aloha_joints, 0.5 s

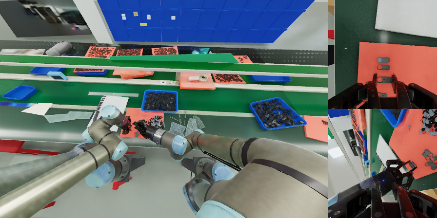R joints 122 -78 149 -226 -60 -78, 251 169 213, 39 84 -38, -53 -13 -84, 30. L joints 54 -109 152 -134 -91 55, 278 266 46, 1 0 -100, 100 0 1, 34. Camera 95 -11 773, 44 1 -90, 2 -100 0
[0.942, -1.898, 2.651, -2.332, -1.582, 0.954, 0.38, 2.135, -1.361, 2.603, -3.948, -1.051, -1.358, 0.35]

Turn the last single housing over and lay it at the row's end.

[0.942, -1.865, 2.671, -2.383, -1.582, 0.953, 0.00, 2.135, -1.360, 2.615, -3.959, -1.049, -1.360, 0.34]
